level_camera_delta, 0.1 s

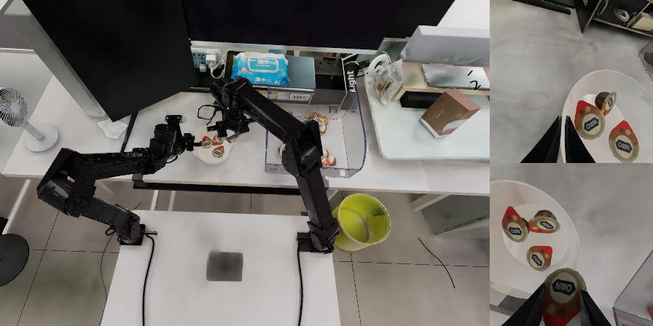R -33 789 508, -10 99 4, 95 8 30, 32. L -178 833 529, 38 59 71, 92 -32 -22, 5. Camera 890, 2 89 46, 100 -2 0

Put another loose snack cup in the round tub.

R474538509506509503481 L500500500500500500495
